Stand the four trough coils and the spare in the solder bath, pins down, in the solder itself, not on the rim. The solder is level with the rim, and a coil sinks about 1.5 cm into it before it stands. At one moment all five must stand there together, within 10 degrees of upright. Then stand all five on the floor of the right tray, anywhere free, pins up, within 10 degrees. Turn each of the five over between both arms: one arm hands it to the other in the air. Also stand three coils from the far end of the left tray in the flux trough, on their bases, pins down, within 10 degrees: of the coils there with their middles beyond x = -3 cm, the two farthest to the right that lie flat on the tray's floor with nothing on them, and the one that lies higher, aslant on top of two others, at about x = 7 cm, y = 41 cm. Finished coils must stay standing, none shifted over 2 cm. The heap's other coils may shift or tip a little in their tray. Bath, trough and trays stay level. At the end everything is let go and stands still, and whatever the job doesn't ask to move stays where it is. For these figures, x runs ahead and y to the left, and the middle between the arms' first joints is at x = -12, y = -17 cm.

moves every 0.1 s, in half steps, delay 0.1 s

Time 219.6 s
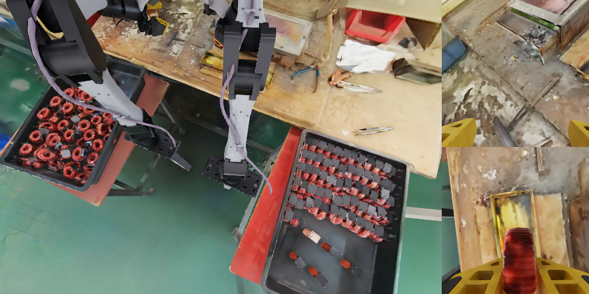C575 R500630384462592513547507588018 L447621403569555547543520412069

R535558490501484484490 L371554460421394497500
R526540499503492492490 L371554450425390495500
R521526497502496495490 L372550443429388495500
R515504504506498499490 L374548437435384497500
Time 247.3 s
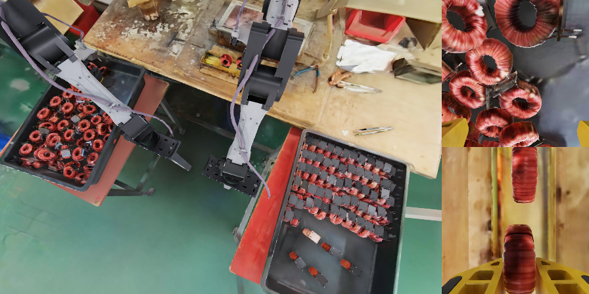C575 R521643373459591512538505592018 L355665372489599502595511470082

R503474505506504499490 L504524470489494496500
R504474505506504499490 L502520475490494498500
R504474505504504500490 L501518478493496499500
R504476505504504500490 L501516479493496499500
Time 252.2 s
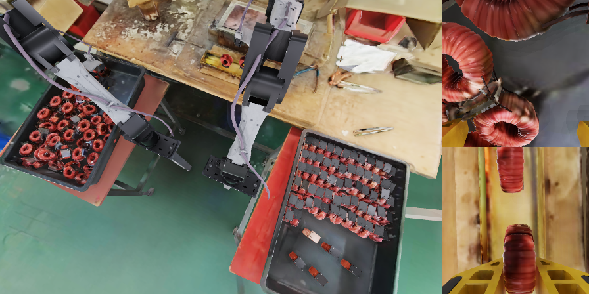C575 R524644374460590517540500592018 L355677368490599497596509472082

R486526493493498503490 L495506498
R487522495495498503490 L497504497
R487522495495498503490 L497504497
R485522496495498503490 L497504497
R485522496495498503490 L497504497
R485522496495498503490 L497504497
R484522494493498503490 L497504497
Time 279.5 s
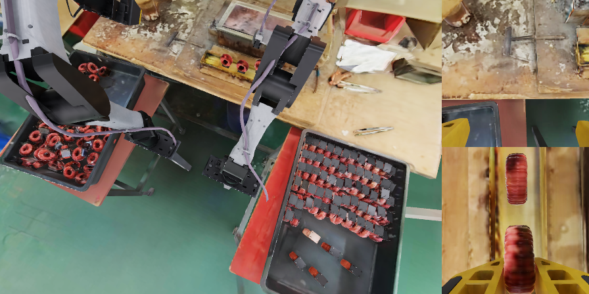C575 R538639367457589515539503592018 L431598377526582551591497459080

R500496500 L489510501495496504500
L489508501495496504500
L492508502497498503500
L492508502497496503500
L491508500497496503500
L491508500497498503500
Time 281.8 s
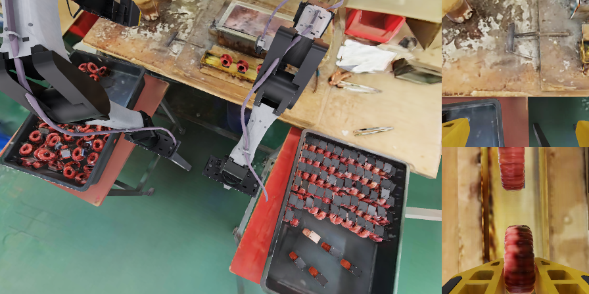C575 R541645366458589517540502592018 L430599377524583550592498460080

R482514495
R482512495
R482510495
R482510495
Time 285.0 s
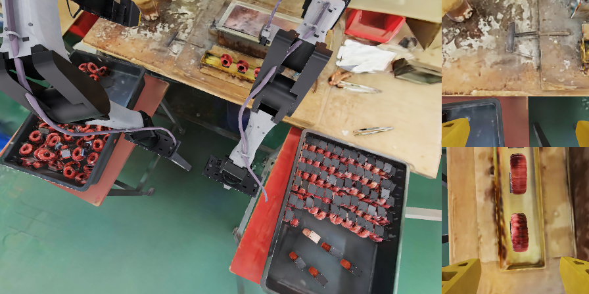C575 R542628363461589525545495589060 L430599377524583550592498460080

R539398427502588495500
R540430411491608504500
R539454403488622512500
R538464401490628516500
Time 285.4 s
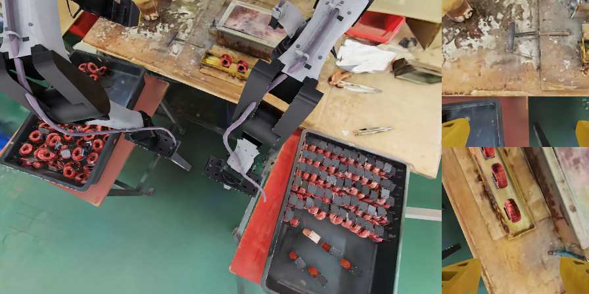C575 R545608351480588544576486564060 L430599377524583550592498460080

R534470398496630520500
R534472398503630521500
R530482407508622523500
R527490417513612523500
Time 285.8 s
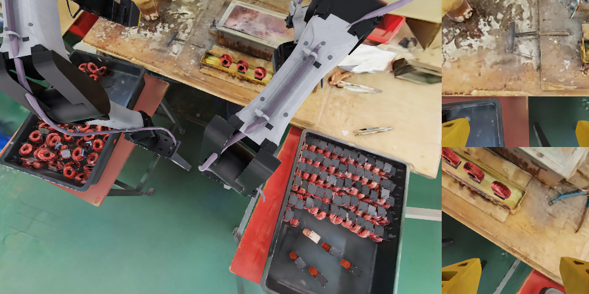C575 R547600337500586551598491516060 L430599377524583550592498460080

R527500439508588518500
R526508457505566515500
R527512477500542509500
R526516486496528506500
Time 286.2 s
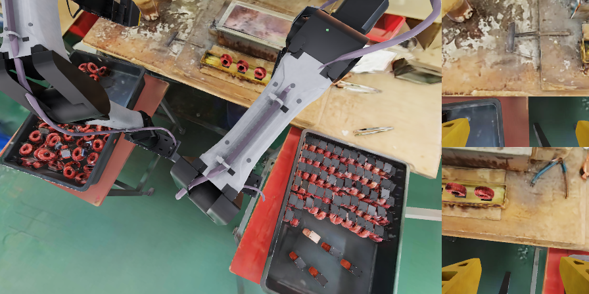C575 R547597326517582555595501469060 L430599377524583550592498460080

R525514493495518503500
R523512494494512501500
R522512494493510499500
R522510494495508498500
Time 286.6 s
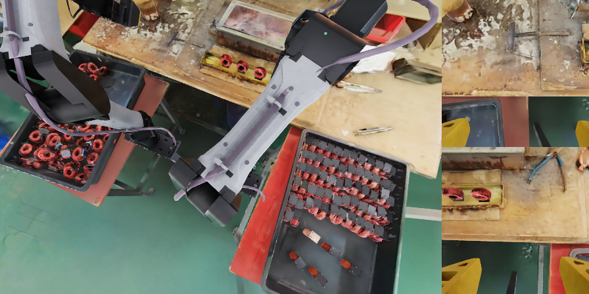C575 R547597325519582554593503463060 L430599377524583550592498460080

R522510494495508498500
R520510495493508499500
R520510495493508499500
R520510495495508498500
R520510495495506498500
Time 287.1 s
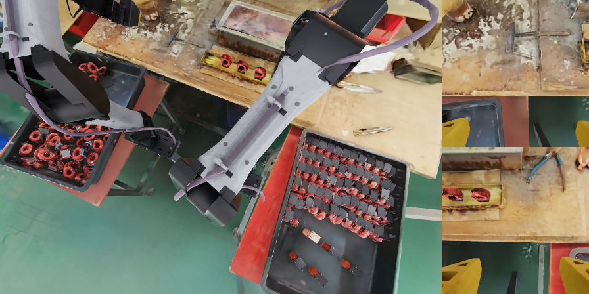C575 R547597325519582554593504462060 L430599377524583550592498460080

R520510495493506499500
R520510495493506499500
R521510497495506498500
R521510497495506498500
R520510495493506499500
R520510495493506499500
R521510497495506498500
R521510497495506498500
R520510495493506499500
R520510495493506499500
R520510495493506499500
R520510495493506499500
R521510497495506498500
R517510499495506498500
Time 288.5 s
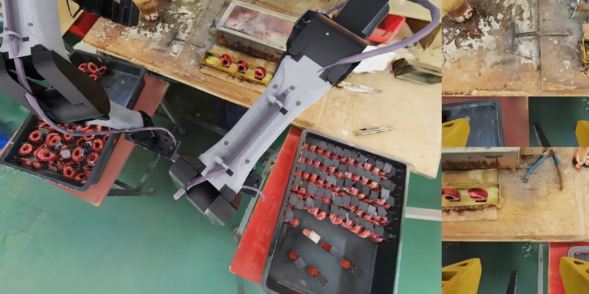C575 R548598325520582553592503461060 L430599377524583550592498460080

done
